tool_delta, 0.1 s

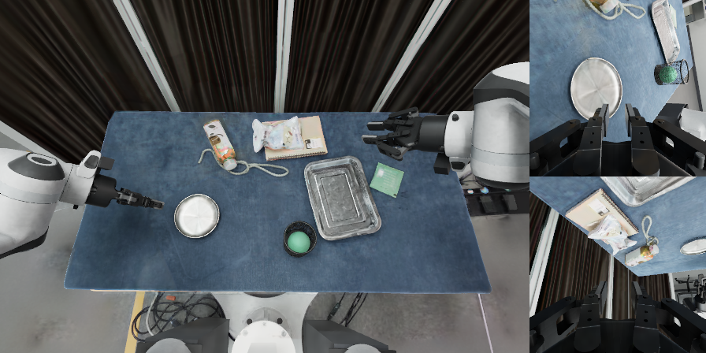R 244 580 349, -72 58 38, -47 0 -89, 30. L -306 721 220, 76 65 -6, 61 -73 -32, 20. Camera 854, -2 92 38, 100 2 0

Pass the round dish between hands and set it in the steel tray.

R500500500500500500501 L492464512501494486500
